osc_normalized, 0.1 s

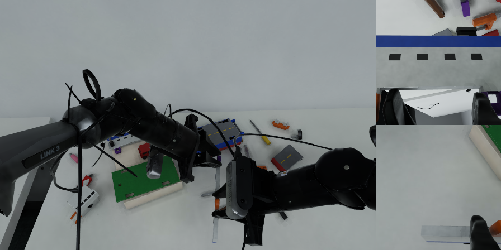R 230 -15 155, 17 68 -72, 99 -11 13, 30. L 323 -10 175, 3 -71 -70, 98 -11 15, 18. Camera 37 36 585, 68 1 -73, -1 -100 -3

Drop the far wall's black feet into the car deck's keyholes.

[0.000, 0.000, 0.000, 0.000, 0.000, 0.000, 1.00, 0.000, 0.000, 0.000, 0.000, 0.000, 0.000, 1.00]
